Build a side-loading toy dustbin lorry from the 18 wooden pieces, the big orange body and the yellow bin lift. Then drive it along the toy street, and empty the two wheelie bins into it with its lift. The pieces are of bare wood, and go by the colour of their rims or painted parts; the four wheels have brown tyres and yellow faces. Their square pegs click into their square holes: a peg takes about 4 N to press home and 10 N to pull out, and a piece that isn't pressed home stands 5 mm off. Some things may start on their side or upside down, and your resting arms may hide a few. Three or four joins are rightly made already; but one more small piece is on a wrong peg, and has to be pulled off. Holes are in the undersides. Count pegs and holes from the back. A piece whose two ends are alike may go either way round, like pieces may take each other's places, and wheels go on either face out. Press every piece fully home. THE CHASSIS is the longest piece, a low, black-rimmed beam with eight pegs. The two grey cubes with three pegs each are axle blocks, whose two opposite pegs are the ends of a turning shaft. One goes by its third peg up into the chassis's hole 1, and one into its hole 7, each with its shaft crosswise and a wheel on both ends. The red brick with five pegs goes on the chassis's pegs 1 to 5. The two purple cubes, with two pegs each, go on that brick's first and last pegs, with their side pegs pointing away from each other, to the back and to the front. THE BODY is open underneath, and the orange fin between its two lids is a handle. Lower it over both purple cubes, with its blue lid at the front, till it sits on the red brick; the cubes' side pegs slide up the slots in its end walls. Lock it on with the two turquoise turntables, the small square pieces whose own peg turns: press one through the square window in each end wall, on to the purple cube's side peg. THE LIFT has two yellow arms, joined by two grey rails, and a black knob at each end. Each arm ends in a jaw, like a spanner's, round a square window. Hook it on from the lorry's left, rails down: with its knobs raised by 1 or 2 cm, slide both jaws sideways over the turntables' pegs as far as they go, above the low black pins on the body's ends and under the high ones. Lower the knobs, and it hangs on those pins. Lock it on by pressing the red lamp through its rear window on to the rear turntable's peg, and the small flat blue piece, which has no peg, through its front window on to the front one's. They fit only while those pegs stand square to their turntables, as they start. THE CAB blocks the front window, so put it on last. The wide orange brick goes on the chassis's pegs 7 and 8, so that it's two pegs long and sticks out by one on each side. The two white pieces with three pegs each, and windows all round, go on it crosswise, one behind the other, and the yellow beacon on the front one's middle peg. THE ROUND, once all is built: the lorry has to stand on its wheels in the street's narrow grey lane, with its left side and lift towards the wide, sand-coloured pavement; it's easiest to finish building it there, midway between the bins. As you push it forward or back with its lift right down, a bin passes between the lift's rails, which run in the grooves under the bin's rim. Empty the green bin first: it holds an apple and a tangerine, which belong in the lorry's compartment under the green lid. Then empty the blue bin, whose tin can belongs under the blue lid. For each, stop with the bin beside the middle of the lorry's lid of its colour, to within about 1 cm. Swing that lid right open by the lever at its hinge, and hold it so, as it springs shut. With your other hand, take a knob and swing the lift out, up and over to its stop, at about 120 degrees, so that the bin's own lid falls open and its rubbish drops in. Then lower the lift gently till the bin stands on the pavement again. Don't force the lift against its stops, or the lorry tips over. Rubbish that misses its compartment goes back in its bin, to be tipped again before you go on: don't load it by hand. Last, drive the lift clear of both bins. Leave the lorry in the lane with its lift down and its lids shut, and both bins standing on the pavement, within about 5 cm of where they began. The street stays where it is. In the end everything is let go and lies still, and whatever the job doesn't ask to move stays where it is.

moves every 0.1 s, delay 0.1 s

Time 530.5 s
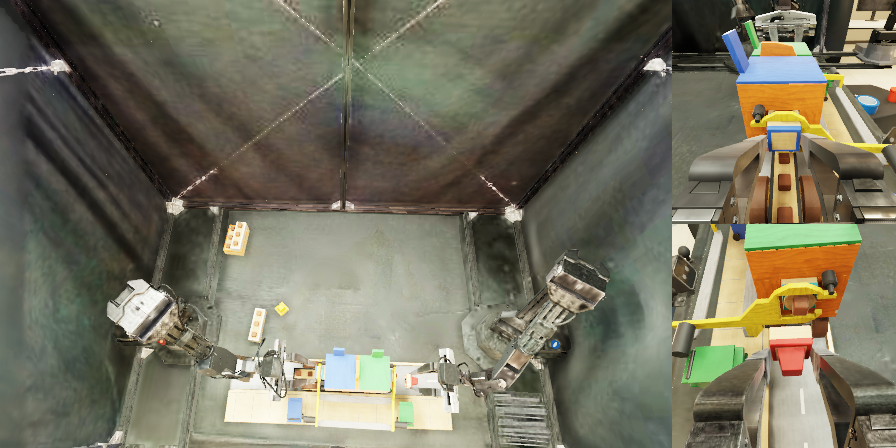C564 R545779268413550501503503600030 L484778273597523495505501600030

R497502499 L500503502
R497502499 L500503502
R498503499 L500503502
R498503499 L500502501
R497502500 L500502502
R497502500 L501502502
R498502499 L500503503
R498502499 L500503502
R498502500 L500503501
R498502500 L501502502
R498502500 L501503502
R498502501 L500503503
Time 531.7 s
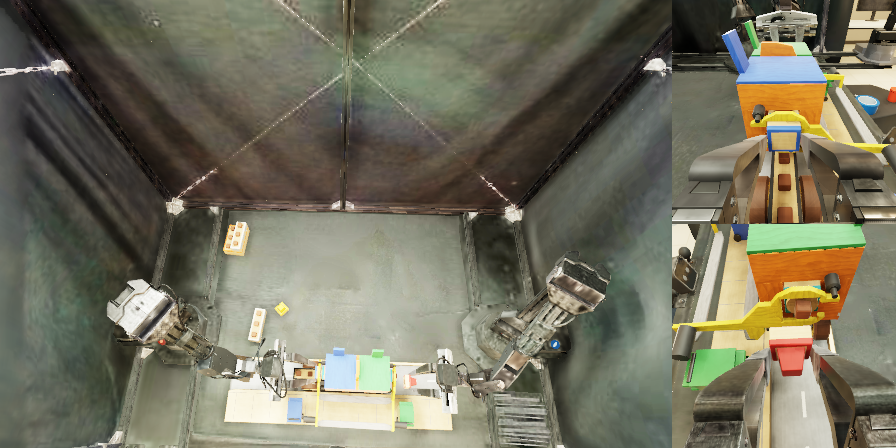C564 R545780268414550501503503600030 L484778273597523495505501600030

R498501501 L500502502
L501502502
L500503503
L500503503
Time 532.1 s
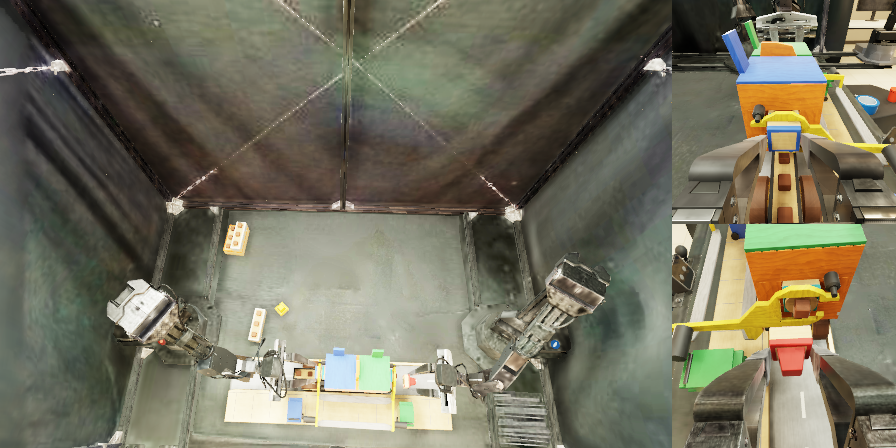C564 R544780268414550502504502600030 L484778273597523495505500600030

L501502502
L501502503
L500503502
L501502502
L500502501
L500503502
L500502501
L500502502
R499501502499500502490 L500502501
R497501506499500503490 L500502501
R497503509501500504490 L500503501
R499505509 L500503502
R500506508501500502490 L500502502
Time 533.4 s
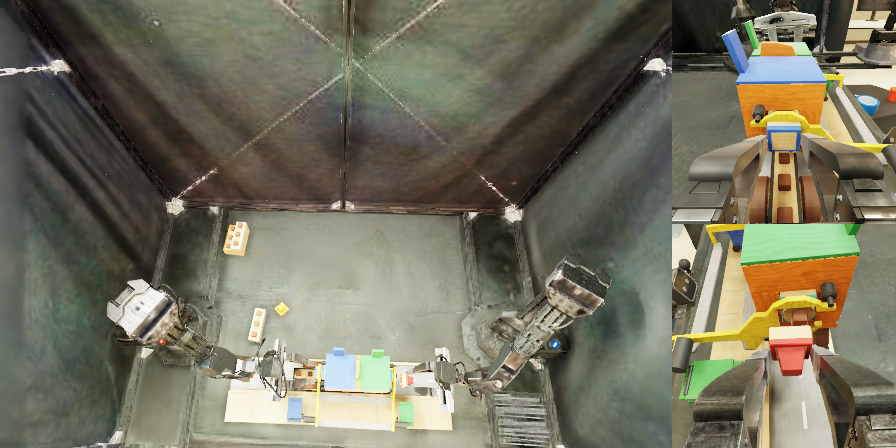C564 R542779269411546502504505600030 L484778273597523495505500600030

R498505509501500503490
R497504510501500503490 L501502501
R499503507 L500502501
R501504506 L501501501
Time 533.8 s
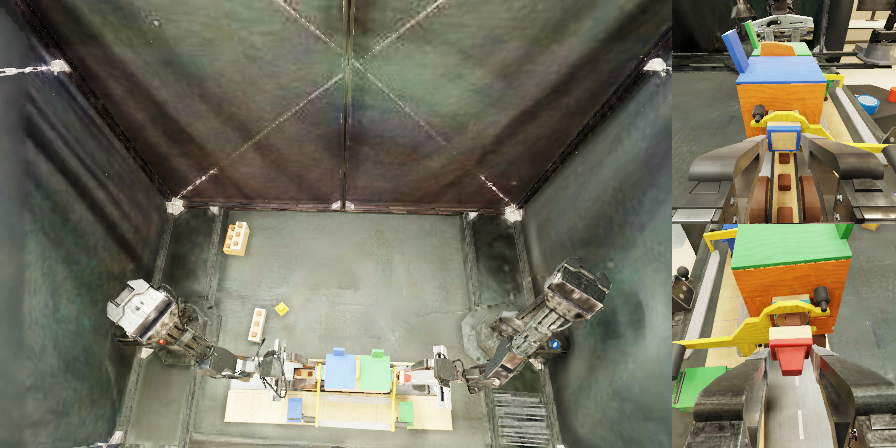C564 R541779271410543501504506600030 L484778273597523495505500600030

R503504504 L500503501
R503504505
R503504505 L500502502
R503505504 L501502502
R503505504 L500503502
R503504504 L500503501
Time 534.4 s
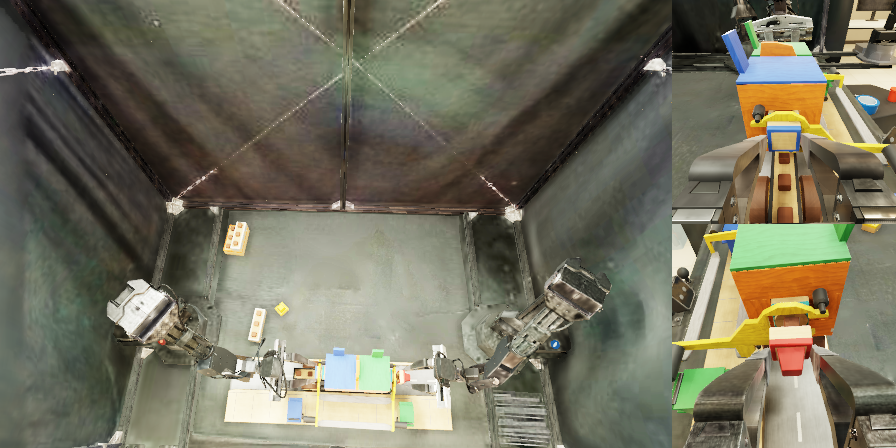C564 R541780271409542501504506600030 L484778273597523495505500600030

R503503504 L500503502
R503504505 L500503503
R503504504 L500503502
R503504504 L500503501
R503504504 L500502501
R503504503 L500503502
R503504504 L501502502
R502504504 L500502501
R503504504 L500503501
R503504505 L501502501
R503504504 L500502501
R503503504 L500502501
R503504504 L500503501
R502503503 L500502501
R503504504
R503504504 L500503502
R503503504 L500502502
R503503504 L500502501
R503503504 L500502501
R501503504 L500502501
R500503503 L500502501
R500503503 L500502502
R500502502501501500490 L500501502
R500502502 L500502501
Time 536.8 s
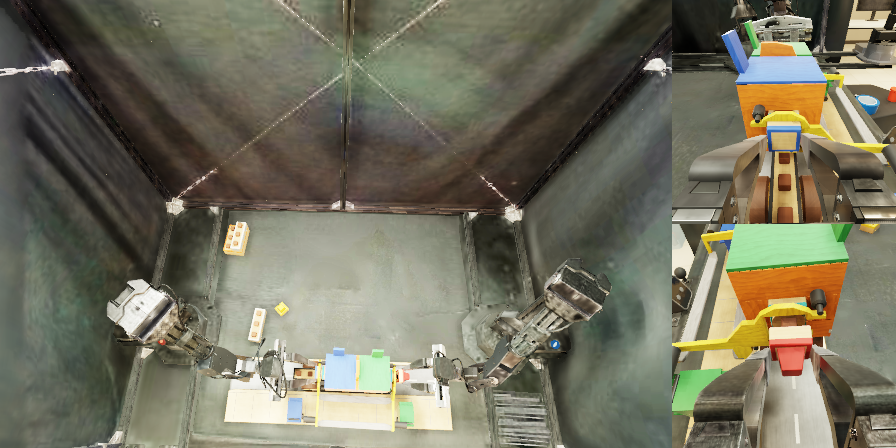C564 R540780271410543502504505600030 L484778273597523495505500600030

R500501501
R498500500 L500502501
R498499500 L500502501
R498500501 L500502501
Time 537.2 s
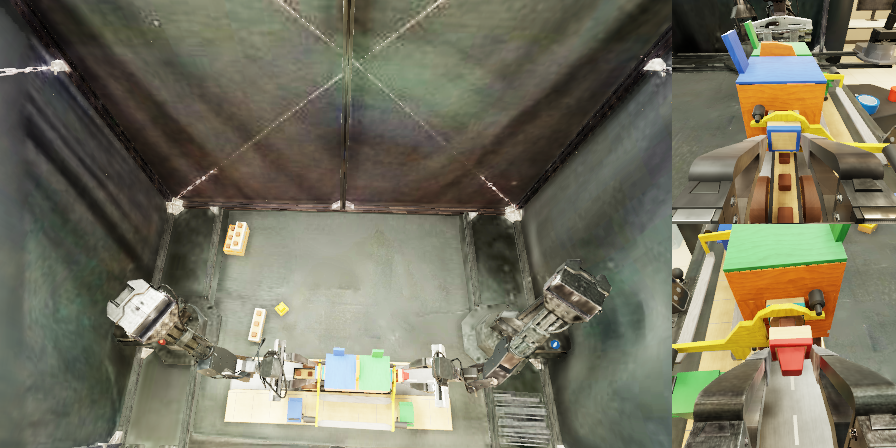C564 R540780271410543502505505600030 L484778273597523495505500600030

R497498502
R497497501
R497496501 L500503502
R498497502 L501502501
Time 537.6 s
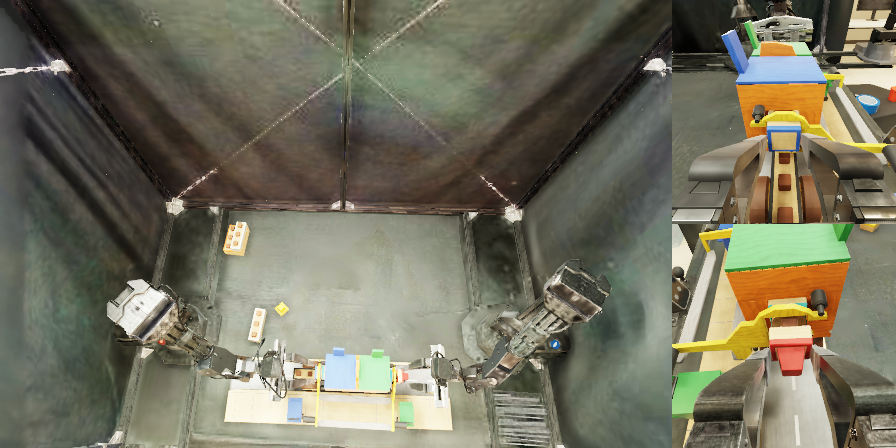C564 R540780271410543502504505600030 L484778273597523495505500600030

R498497502 L500502501
R499498502 L501502502
R498497502 L500502501
R499498502 L500502501
R498497502 L500502501
R498497502 L500502501
R498497502
R499497502 L500502501
R498497502 L500503501
R498497502 L500502501
R499497503
R498497503 L501502501
R498497502 L501502501
R498496502 L501501502
R498497501 L501502501
R499498502 L500502501
R498497502 L500503502
R498497502 L500502501
R498497502 L501502501
R498497502 L501502501
R498497502 L501502501
R498497502
R500499502 L500502501
R502501502501499501490 L501502501
R501500502501499502490 L500503500
R501499501 L501502501
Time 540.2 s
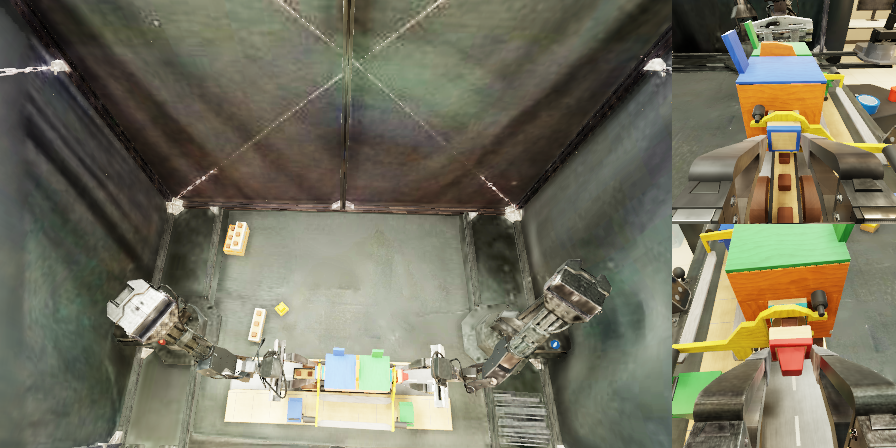C564 R540780271409542501504505600030 L484778273597523495505500600030

R499497501501500502490
R498495502500501502490 L501502501
R498495501 L501502501
R498496501 L500503502
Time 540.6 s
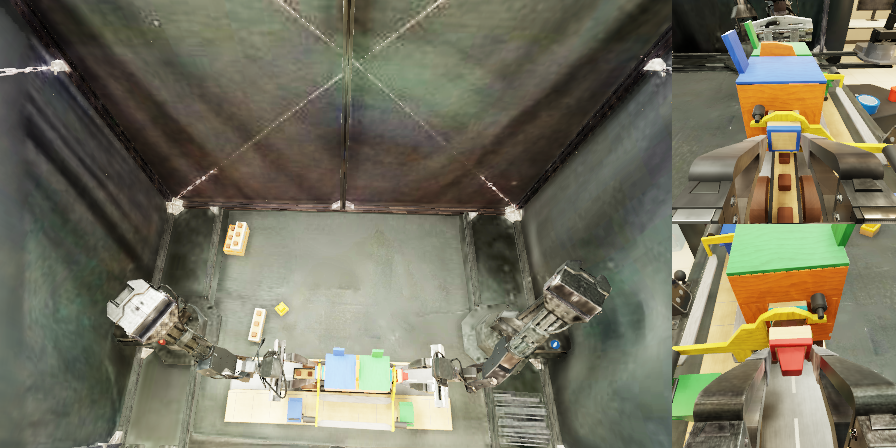C564 R539779271409541502504505600030 L484778273597523495505500600030

R498495501500500499490
R498497501501500497490 L501501502
R498497501501500496490
R498497500502500496490 L501502501
R498498501502501497490 L501502501
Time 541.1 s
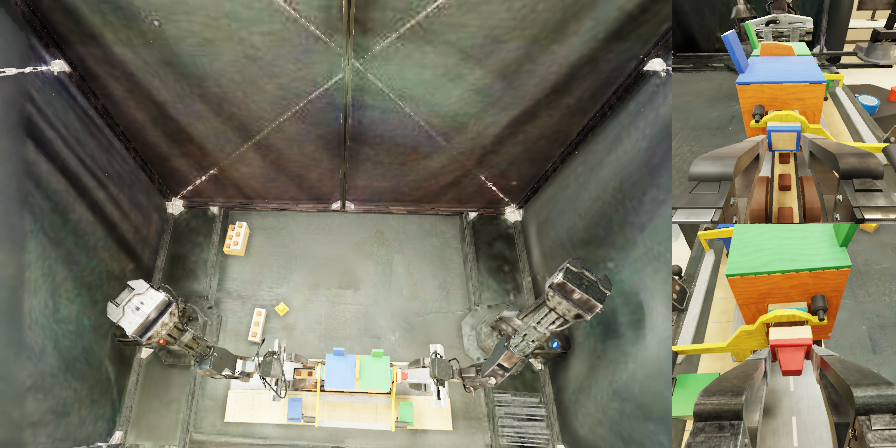C564 R539780271411546503504502600030 L484778273597523496505500600030

R498498500502501497490
R499497501
L501501502
R500498500 L500502502
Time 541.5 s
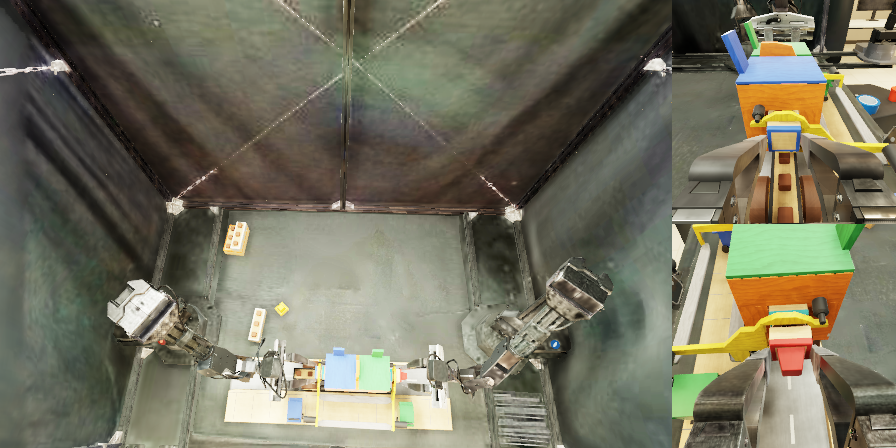C564 R539779271413548504505500600030 L484778273597523496505500600030

R499497500 L500502502
hold
R499498500 L500502502
R499498500
R499498500 L500502501
L500502501
R499498500
R499498500 L500501502
R500498500 L500501501
R500498501 L500502501
hold
R500498501 L500502501
R500498501
hold
R500498501 L500502501
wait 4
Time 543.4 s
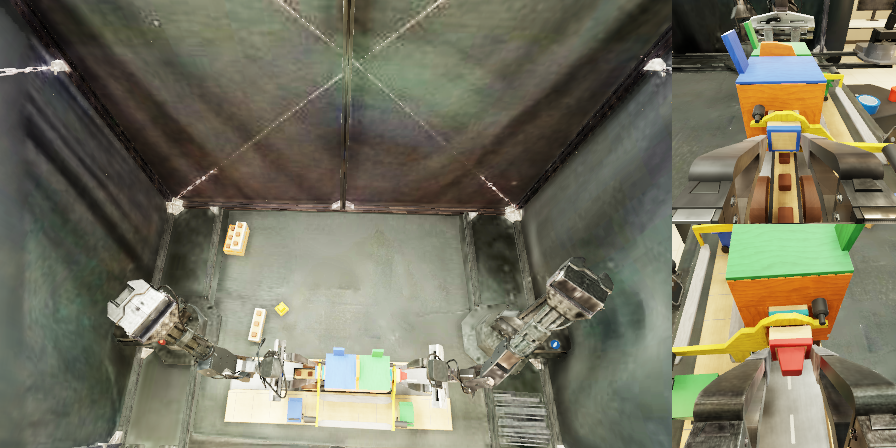C564 R539779272413548504505501600030 L484778273597523496505500600030

hold
R499499502 L501501502500500500490
R498498503501499501490 L503499503499500499490
R498499503500499501490 L503498503
R499502504500498501490 L504497503499499499490
R497500504501499500490 L504496504
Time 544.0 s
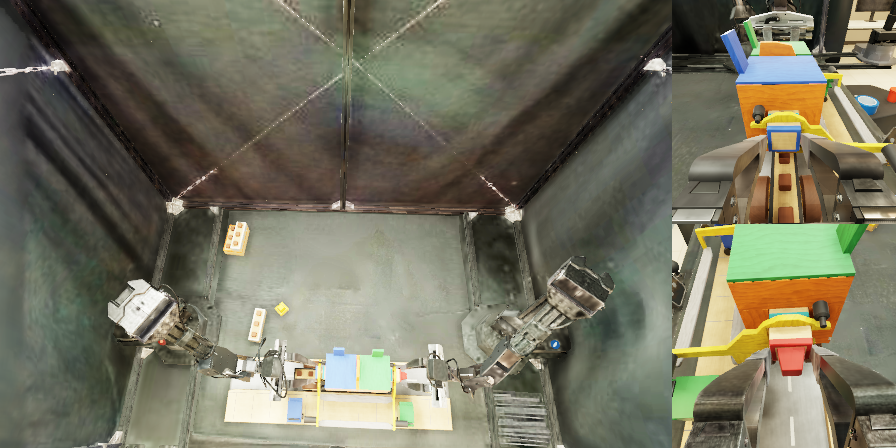C564 R538779271412548502503501600030 L484778273597522495505500600030

R495497503502501499490 L504496503
R495497503 L504496503
R495497501 L504496504499498498490
R494497500499503502490 L504495504499498498490
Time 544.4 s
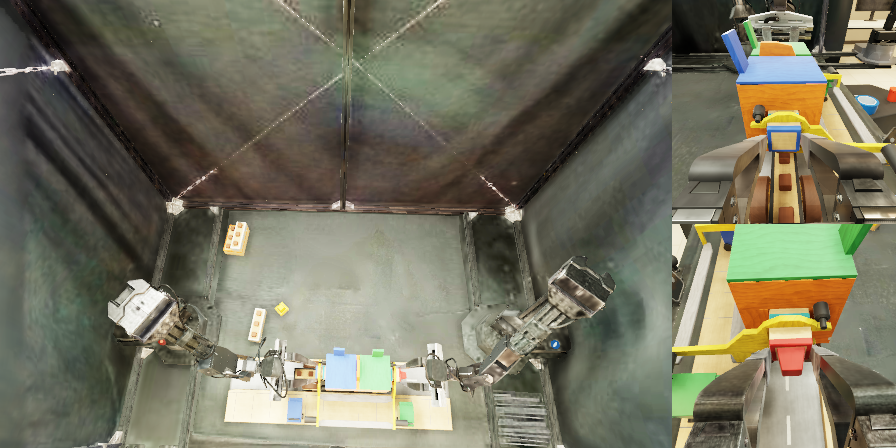C564 R538779272413549503502499600030 L484778273597523495505500600030

R495498502499503502490 L505495503
R496499504 L504495503
R496498505 L505495503
R497499504 L504496503
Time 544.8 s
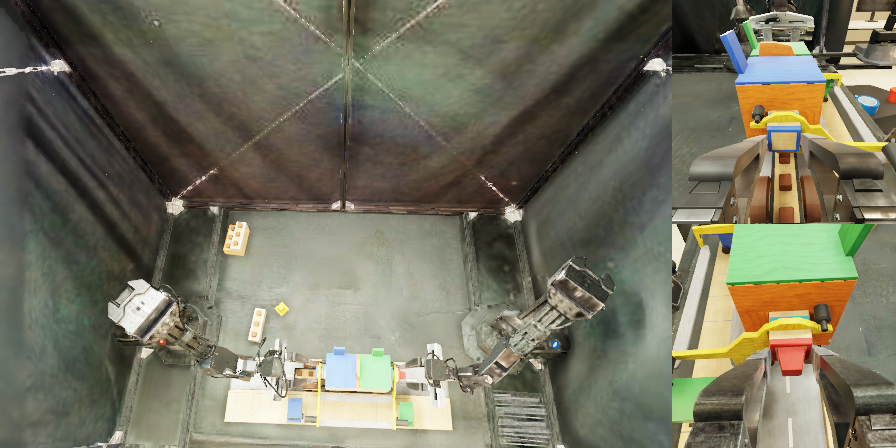C564 R538779272413549503504500600030 L484778273597522495505500600030

R497498504 L505495504499498498490
R497499504 L505496503
R497498504 L504495504
R497498503 L504495502
R496498504 L504495503
R497499504 L505495502
R497498504 L504496504
R497498505 L505496504
R497498505 L505495504499498498490
R497498504 L505495503
R497499505 L504496503
R497498504 L505495504
R497499505 L505495503
R497499504 L504495503
R497498504 L505495504499498498490
R497498504 L504495503
R497498504 L504496504
R497498505 L504496503
R497498504 L505495503
R498501505 L505492500498499497490
R498503506501502500490 L505488497498500496490
R499505506 L505487495499501496490
R501506505501501498490 L502490496499501497490
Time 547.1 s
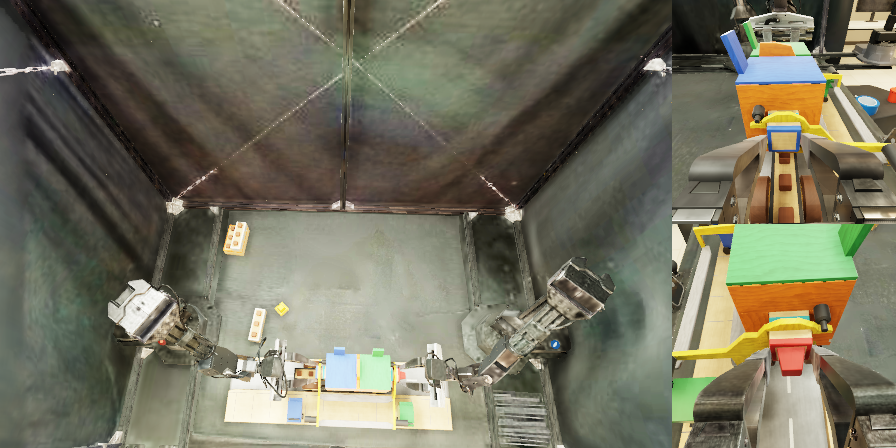C564 R538779272413549503504500600030 L484778273597522495505500600030

R502505503 L501492496499501497490
R503506502501500498490 L500493496
R504508502 L498494495499502498490
R506509501501500497490 L497496493
R505509501 L498496494
R505508501 L498496495
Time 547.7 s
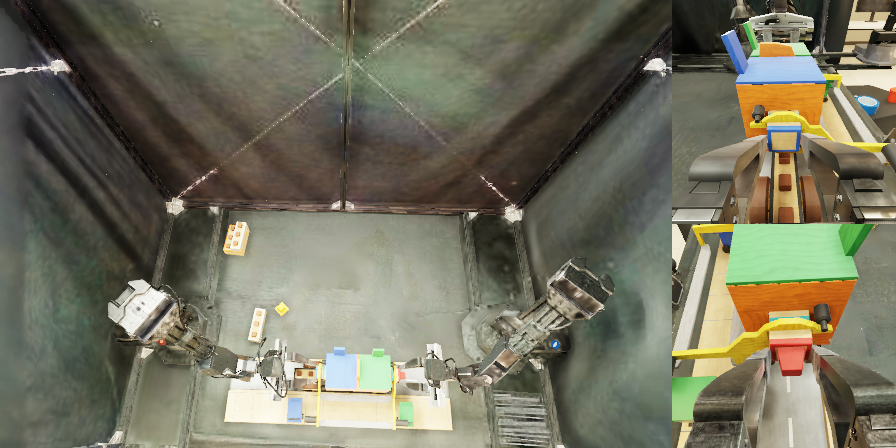C564 R538779272413549503504500600030 L484778273597522495505501600030

R504508502 L498496494
R505508501 L498496495
R505509501 L498496495
R505508502 L498496494
R504508501 L498495494
R505509501 L497496494
R504508501 L498496494
R505509501 L498496495
R504508501 L498495495
R504508501 L497496494
R504508500 L498495494
R504508501 L498495494
R504509501 L498496494
R505508500 L498496494
R504508501 L498496494
R505509501 L498496494
R505509501 L498496494
R505509501 L498495495
R505509501501500497490 L498497495
R505509501 L498497494
R505509501 L498496494
R504508502 L498495494
R505509501 L498495494
R504509501 L497496494
R504508501 L498496495
R502503499500500499490 L501497498500501499490
R500498499500500501490 L503500502499500500490
L503499500499500500520
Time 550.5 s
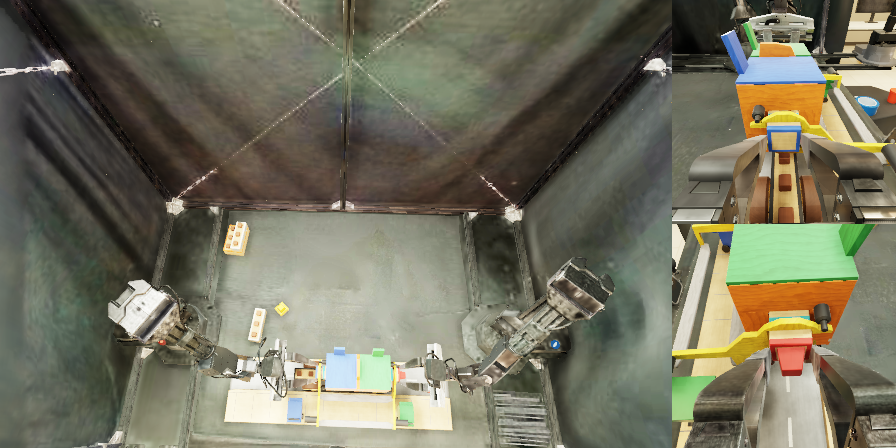C564 R538779272413549503504500600030 L484778273597522495505501600030

L503498500499500499520
L503497501500499499517
L502495499
L502494496
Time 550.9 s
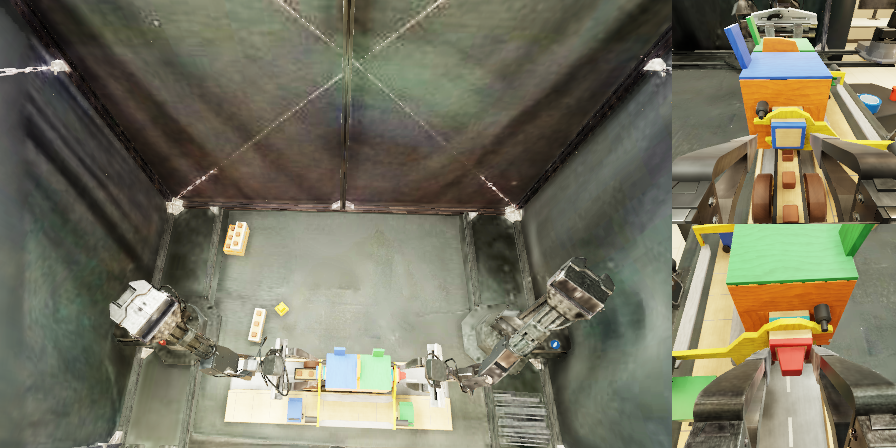C564 R538779272413549503504500600030 L485780275597524496504501600049

L502495496
L502495496
L502493495499502497500
L502493496
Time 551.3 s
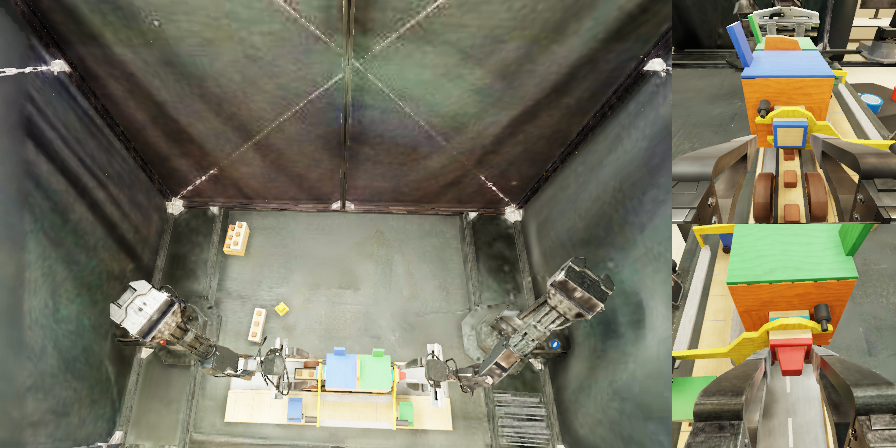C564 R538779272413548503504500600030 L485780274597524496504501600049

L502493496
L501494496
L490489497
L478485498500501499500
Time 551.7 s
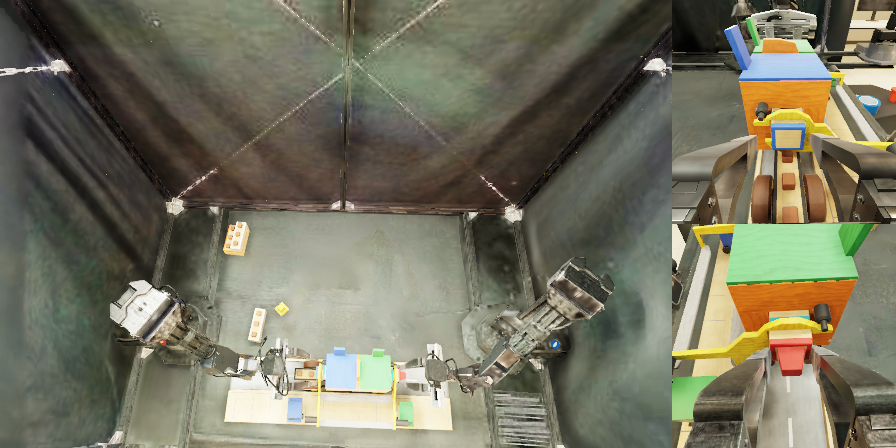C564 R538779272413548503504500600030 L484779275597523496504501600049

L472483500503499500500
L471484502505496501500
L477489506508491502500
L484494510510487503500
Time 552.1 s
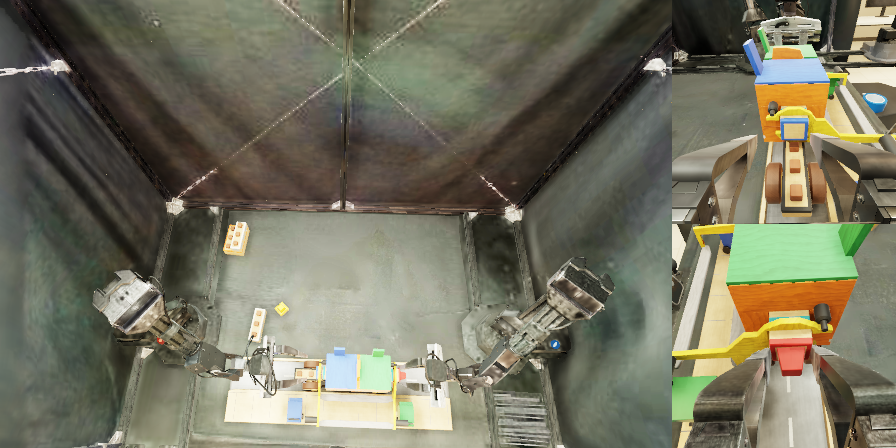C564 R538779272413548503504500600030 L476774277597525504498494600049

L487497513511485503500
L488497513512485503500
L489497513512484503500
L488498513512484504500
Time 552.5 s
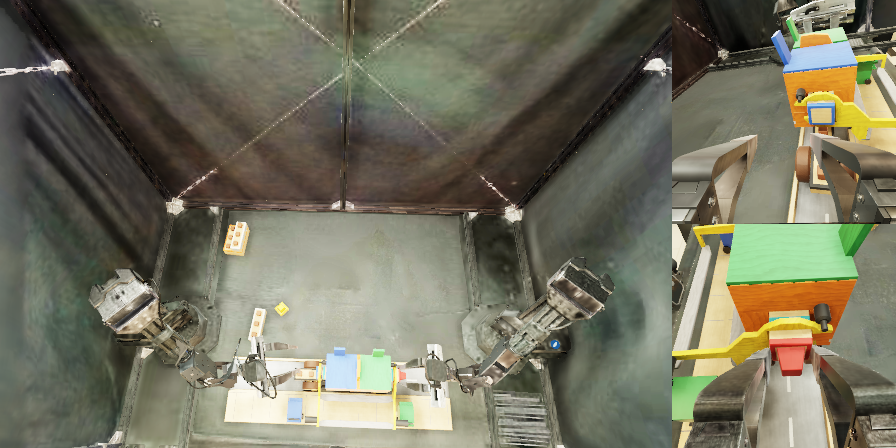C564 R538779272413548503504500600030 L471775284592528527479476595049

L488498513512485505500
L488498513512485505500
L488498514510485507500
L488498515509485509500
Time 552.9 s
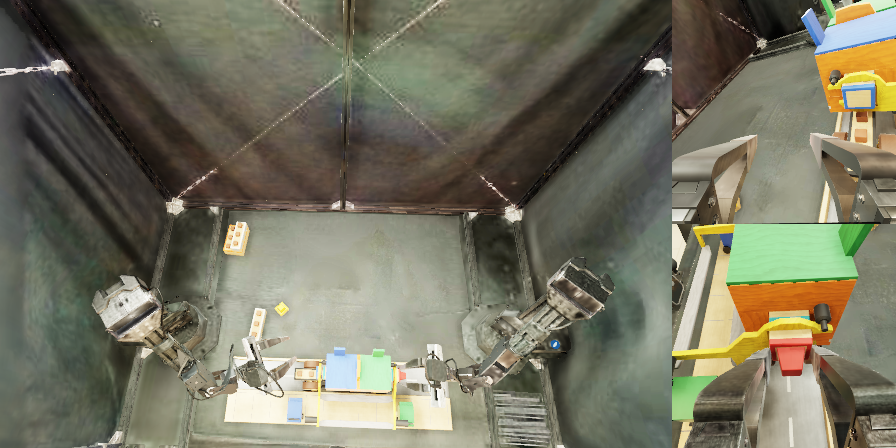C564 R538779272413548503504500600030 L466775291582529549464460584049

L489498514508485511500
L489499515508485511500
L489499515507485512500
L488498517507485512500
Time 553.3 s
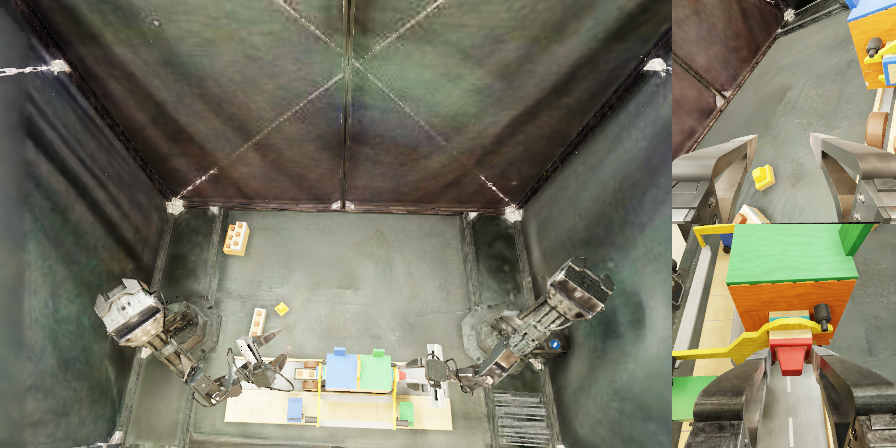C564 R538779272413548503504500600030 L461776297567534566458444571049

L488499517506485512500
L488499517506485512500
L488498517503485513500
L488497518501486514500
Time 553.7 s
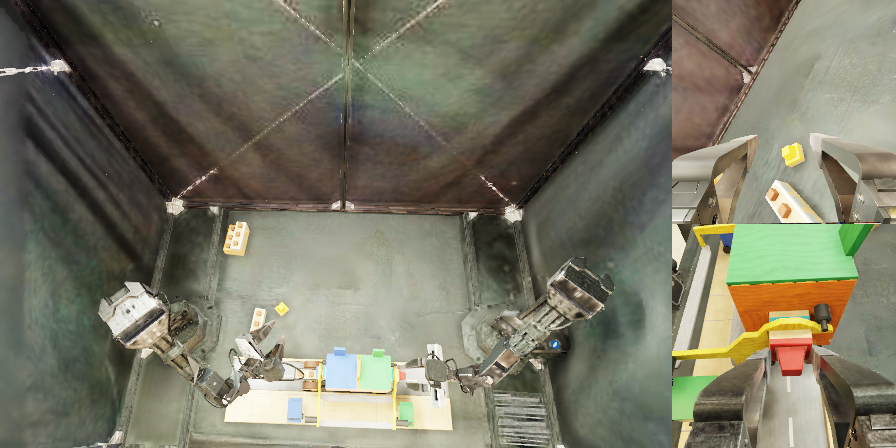C564 R538779272413548503504500600030 L456777304547538580457431558049

L488498518499487515500
L488498518498487515500
L488498517497487515500
L488497517497486514500
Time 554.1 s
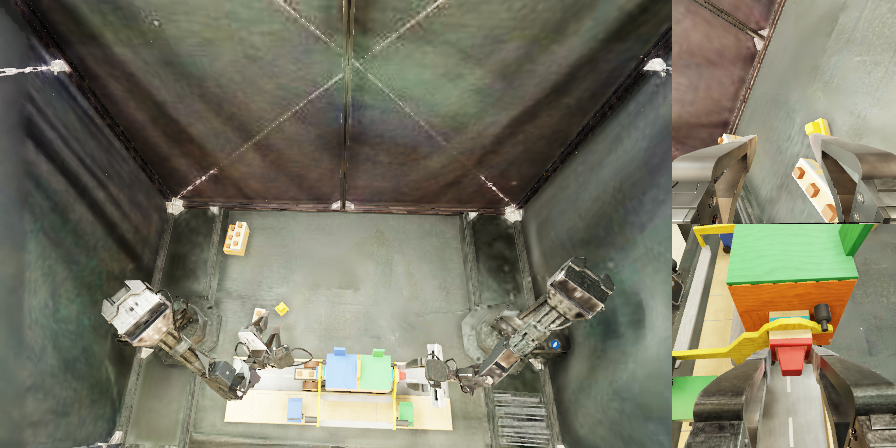C564 R538779272413548503504500600030 L451778311523546586465422552049

L488497518496487514500
L488497518494488514500
L489497518492489513500
L488497518490489512500
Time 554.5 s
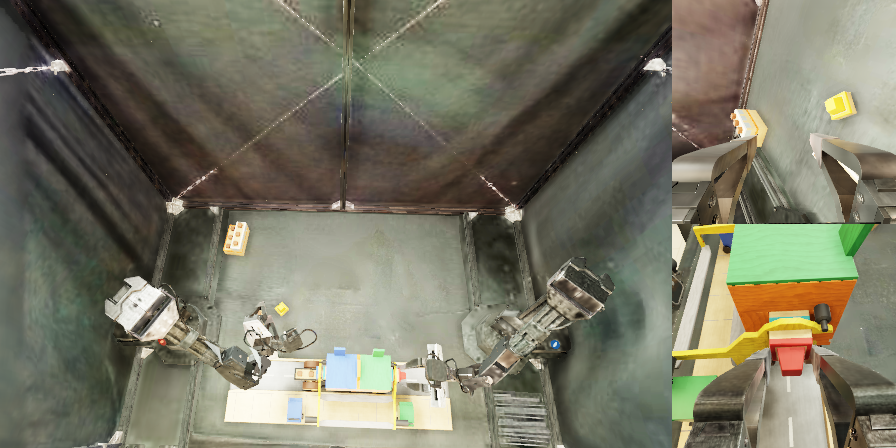C564 R538779272413548503504500600030 L446778318499554584474418552049

L488497519488490512500
L488497519487490511500
L489498519486491510500
L489498520486491510500
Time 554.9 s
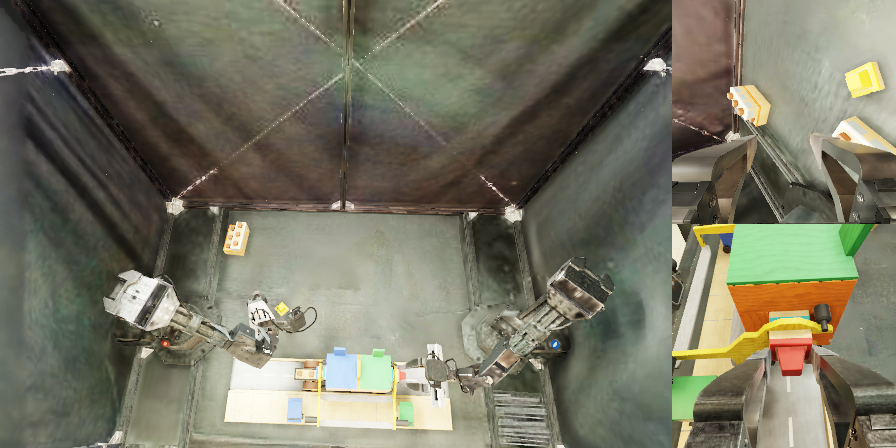C564 R538779272413548503504500600030 L440779326478563574483423561049

L488498520484492509500
L489498521483493507500
L488498522482494504500
L489498522481495502500
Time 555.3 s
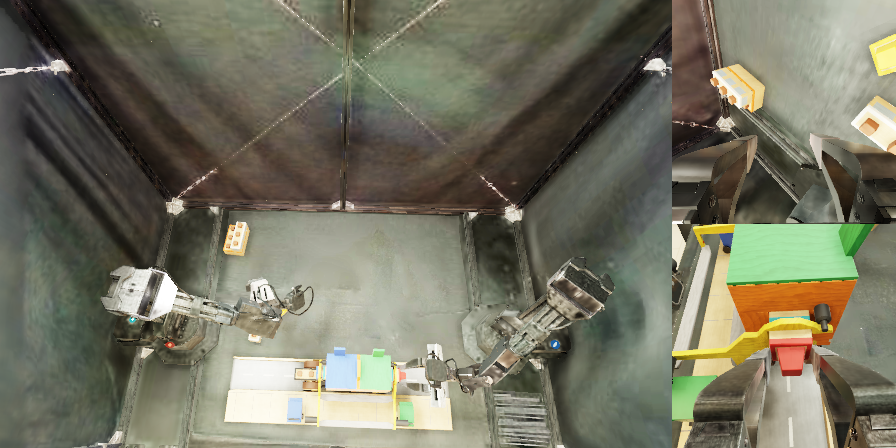C564 R538779272413548503504500600030 L434780333462573556487435575049

L489498523481495501500
L489498523480496501500
L489498524480497498500
L489497525481498495500
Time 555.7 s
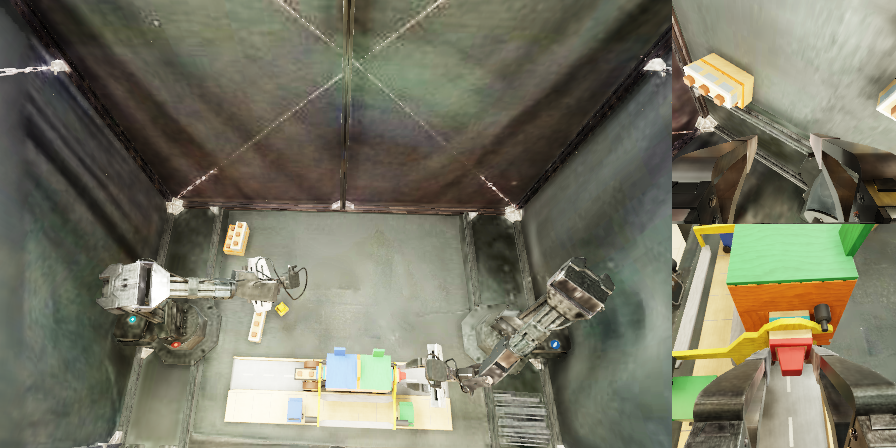C564 R538779272413548503504500600030 L428781341455583533486457589049

L489497526481499492500
L489497527482500490500
L489497527483500488500
L488497527484501487500
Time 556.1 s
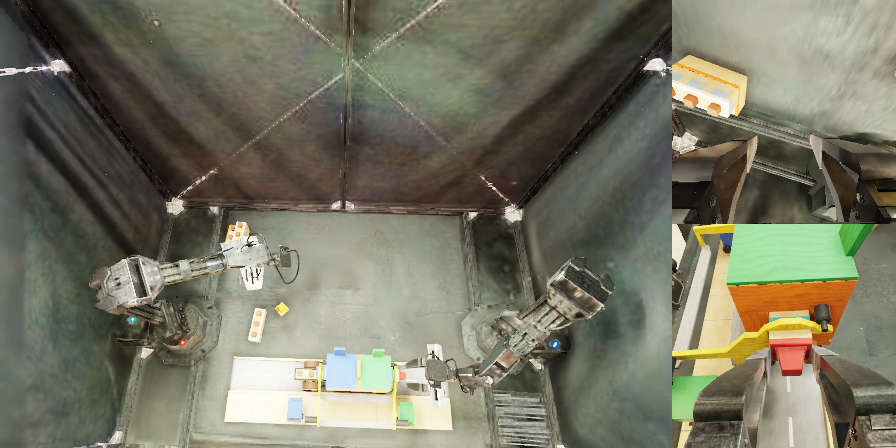C564 R538779272413548503504500600030 L422782350462592510484483597049

L488497529486502484492
L488497530488503482492
L489497531491503480485
L489498530493504480489
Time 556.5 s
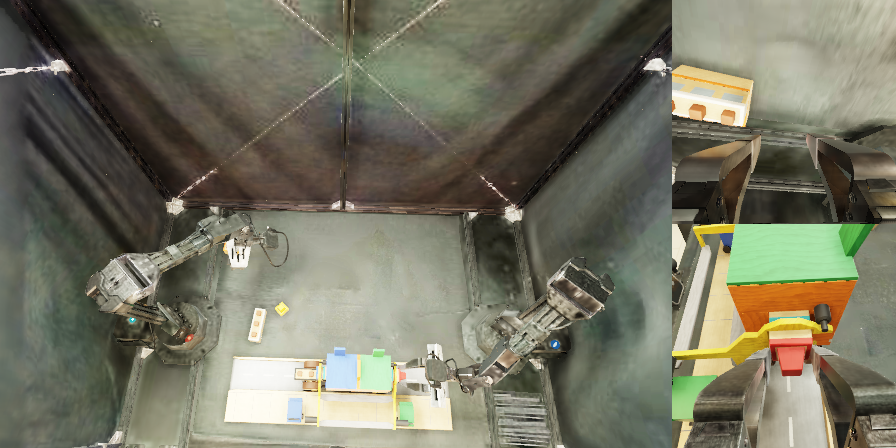C564 R538779272413548503504500600030 L416783359479598492487505599038

L489497531496505479485
L488497531497505478490
L488498532500505478494
L488499531503505479500
